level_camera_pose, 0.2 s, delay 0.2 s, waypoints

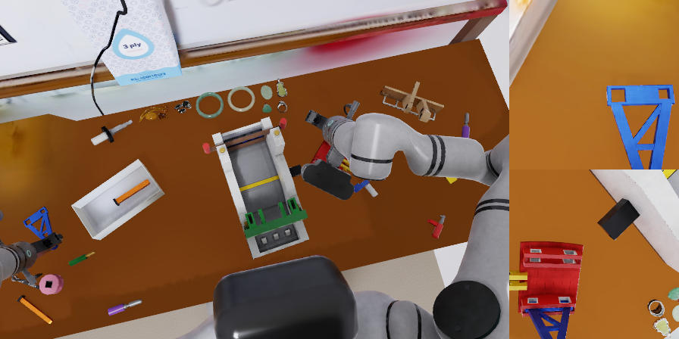R 143 812 322, -7 87 49, -89 -27 36, 19. L -469 926 62, -9 97 22, 81 -6 59, 24. Camera 975, 0 97 25, 100 0 0
R536703330493587549411473536019 L383731265491597522581494559024

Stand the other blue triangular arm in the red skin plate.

R509686346432558545437423505018 L411717283508594533587477544000
